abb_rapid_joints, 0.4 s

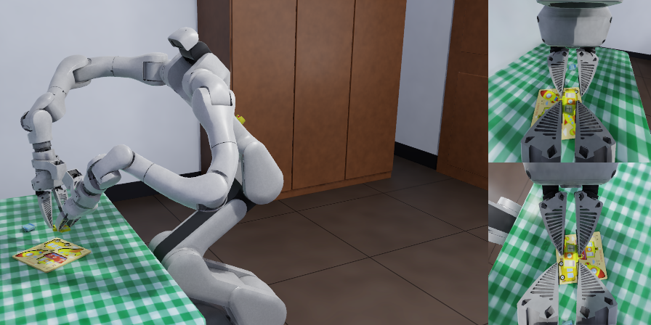R joints 43 -37 -109 -105 26 -38 59, 460 -44 100, -7 17 -98, 92 39 0, 46. L joints 43 41 22 -132 -12 63 -45, 446 1 102, 29 -65 -71, -91 -40 0, 32. Base. Camera 659 1749 839, -42 -86 -30, -90 44 0
T_ROB_R: MoveAbsJ [43.4,-37.0,-109.0,-105.1,26.5,-37.8,58.7], vmax, fine, tool0;
T_ROB_R: g_MoveTo 46.4;
T_ROB_L: MoveAbsJ [43.2,41.3,22.2,-132.2,-12.4,62.6,-44.8], vmax, fine, tool0;
T_ROB_L: g_MoveTo 32.5;
Set_base [0.0,0.0,0.0];

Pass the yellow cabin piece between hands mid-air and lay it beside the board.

T_ROB_R: MoveAbsJ [43.4,-37.1,-109.0,-104.9,26.4,-37.4,58.8], vmax, fine, tool0;
T_ROB_R: g_MoveTo 50.4;
T_ROB_L: MoveAbsJ [43.6,41.4,21.9,-132.4,-12.4,62.6,-44.9], vmax, fine, tool0;
T_ROB_L: g_MoveTo 22.6;
Set_base [-0.1,-0.2,0.0];
